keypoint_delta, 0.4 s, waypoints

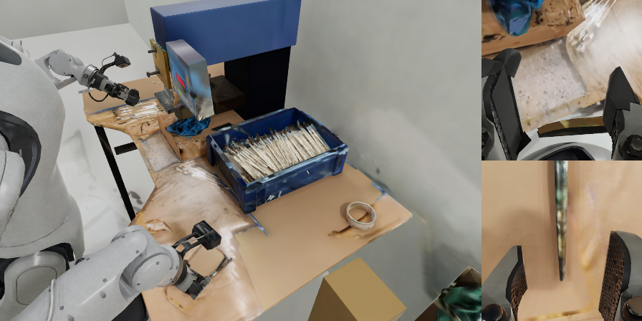R -107 710 364, 31 91 29, 70 0 -71, 43. L -383 541 956, 88 45 -16, 10 -50 -86, 43. Camera 751, 0 66 75, 100 0 0

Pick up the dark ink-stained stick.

R498526499501500495495501501 L509537455506472498509487476
